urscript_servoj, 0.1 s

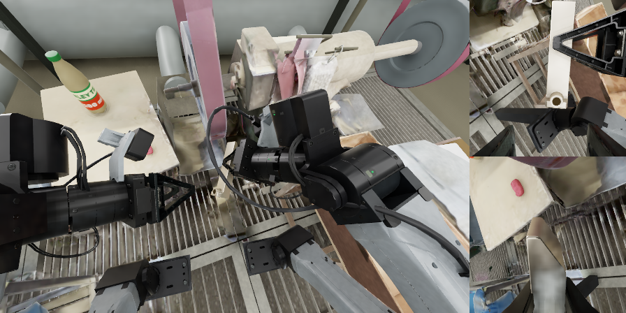R joints 17 50 52 -55 -22 41, 205 -54 217, 43 52 -74, -14 -77 -63, 19. L joints 2 52 58 -79 52 8, 151 53 254, 21 -79 -58, -34 -61 71, 51. Camera 54 -2 564, 42 -16 -89, -18 -98 9
servoj([0.2885, 0.8692, 0.9121, -0.9607, -0.3832, 0.7184]) # right
rq_move(205) # right
servoj([0.0365, 0.9064, 1.0155, -1.3782, 0.9141, 0.1339]) # left
rq_move(121) # left

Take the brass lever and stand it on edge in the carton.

servoj([0.1445, 0.8936, 1.0196, -1.1189, -0.4093, 0.5220]) # right
rq_move(255) # right
servoj([0.0903, 0.9317, 1.0532, -1.4193, 0.9619, 0.3011]) # left
rq_move(119) # left
